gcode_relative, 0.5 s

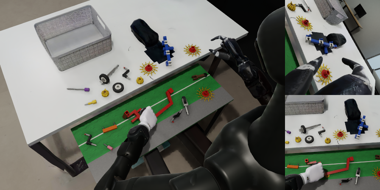R 492 -289 167, 79 54 -31, 56 -40 73, 38, tips 1 84 169, -1 138 184, -14 93 121, -32 100 124, -51 106 119. L 400 114 -80, 51 14 -85, 24 -97 -1, 37, tips -4 94 164, -4 153 169, 12 111 112, 28 109 113, 48 110 110. Camera -14 345 882, 48 -26 -84, -47 -88 0

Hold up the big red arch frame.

T1 G91 G1 X0.0 Y0.0 Z0.0 A0.0 B0.0 C0.0 S34.6
T2 G91 G1 X-1.9 Y-0.4 Z-4.9 A0.3 B0.2 C0.0 S41.4
